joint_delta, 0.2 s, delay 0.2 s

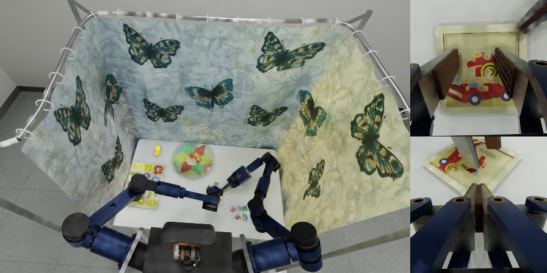R joints 152 -117 -55 -28 112 -142, 410 -165 22, -37 67 -64, 87 49 0, 0. L joints 4 113 -55 -64 72 -89, 379 -99 26, 35 -4 -94, -18 -98 -2, 38. Camera -146 -44 1390, 57 2 -82, 6 -100 2

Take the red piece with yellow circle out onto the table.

R501498498493500502500 L499507510501498500501
